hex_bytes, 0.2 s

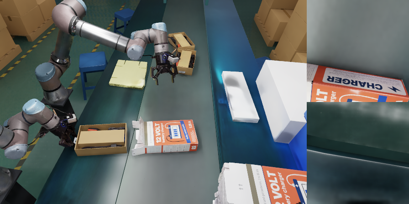R -424 935 624, 38 93 2, -6 0 100, 50. L 68 731 866, 12 83 -55, 96 3 27, 87. Camera 961, 0 71 70, 100 0 0

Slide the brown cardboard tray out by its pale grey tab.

800800800800800800E4893D7D151971E82A6A8002
